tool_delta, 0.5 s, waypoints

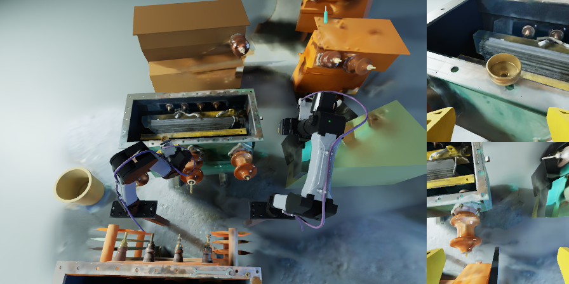R 337 689 413, 2 88 47, 100 0 -4, 93. L -237 987 461, -39 41 83, 91 1 42, 73. Camera 1767, 1 89 45, 100 -1 0

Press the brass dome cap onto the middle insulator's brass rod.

L519513543497499496499
